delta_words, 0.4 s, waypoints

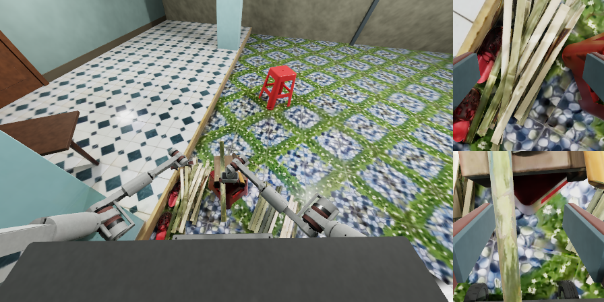R 31 881 438, 0 96 28, 100 0 -1, 55. L -274 901 555, -8 95 31, 96 -1 27, 78. Base. Camera 1354, 1 79 61, 100 -2 0

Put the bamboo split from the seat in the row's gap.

R left 40 down 65 away 31 tipaway 1 ccw 3 open 5 L tipaway 0 B500500500
